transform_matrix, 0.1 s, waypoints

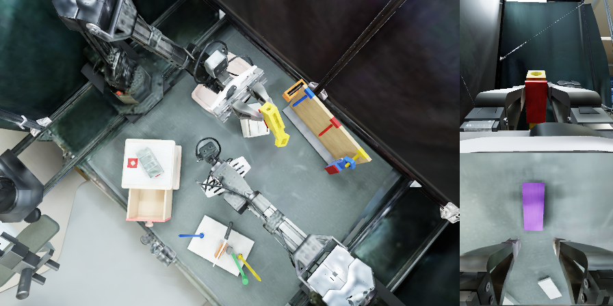R -9 4 39, 0 -6 -100, 98 -21 2, 41. L 148 42 348, -3 -82 58, -100 3 -1, 24. Camera -29 -15 885, 11 10 -99, 69 -72 0
right matrix: 0.207 0.978 0.003 -0.009 0.977 -0.206 -0.059 0.004 -0.057 0.016 -0.998 0.039; gripper: 0.041
left matrix: 0.009 -1.000 -0.028 0.148 0.579 0.028 -0.815 0.042 0.815 -0.009 0.579 0.348; gripper: 0.024

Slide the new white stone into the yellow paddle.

right matrix: 0.153 0.988 0.008 -0.008 0.986 -0.152 -0.070 -0.041 -0.068 0.019 -0.997 0.051; gripper: 0.042
left matrix: 0.005 -1.000 -0.025 0.149 0.579 0.024 -0.815 0.042 0.815 -0.011 0.579 0.349; gripper: 0.000
